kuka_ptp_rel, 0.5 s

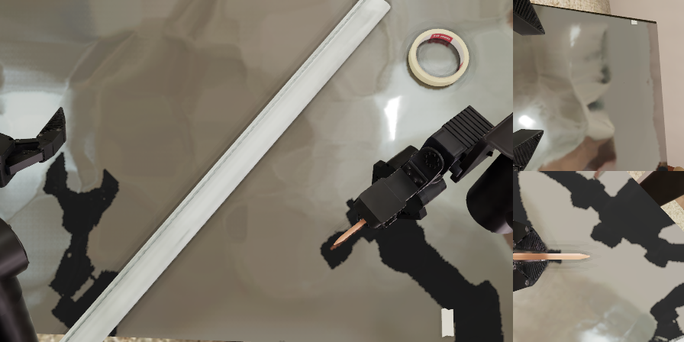R joints -43 -58 58 -110 7 5 82, 335 -173 42, -21 27 -94, 79 62 0, 8. L joints -3 10 18 -135 -30 72 -61, 485 336 158, 79 -21 -58, -26 -96 0, 103. Camera 161 4 1039, 24 0 -97, 1 -100 0

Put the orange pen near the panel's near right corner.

R: PTP_REL {A1 3.00, A2 -9.91, A3 -1.75, A4 -4.45, A5 -3.74, A6 -4.45, A7 -2.94}
R: GRIP(0.0)
